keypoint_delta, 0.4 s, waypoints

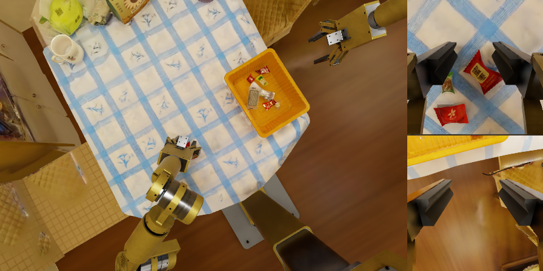R 362 737 312, -14 99 10, -29 -13 95, 59. L -63 834 18, 8 96 27, 95 0 -30, 46. Camera 908, 0 100 5, 100 0 0

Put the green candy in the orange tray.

R500500500502501496499499504 L432506462492505489479505471
